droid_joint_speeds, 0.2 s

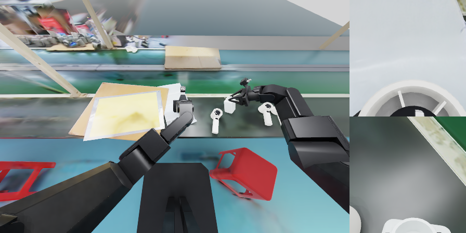R joints -29 37 8 -58 -30 69 38, 608 -324 115, 41 60 -69, 83 -55 1, 28. L joints 22 6 -47 75 5 49 -55, 596 -21 66, 68 4 -74, 4 -100 -2, 58. Torso joints 57. Base. Camera 217 25 571, 50 -1 -87, -1 -100 1

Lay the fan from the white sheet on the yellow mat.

[0.00, 0.08, 0.03, 0.00, 0.00, -0.02, 0.00, 1.00, 0.00, 0.03, 0.01, 0.00, 0.00, 0.00, 0.00, 0.83, 0.000, 0.000, 0.000, 0.00]
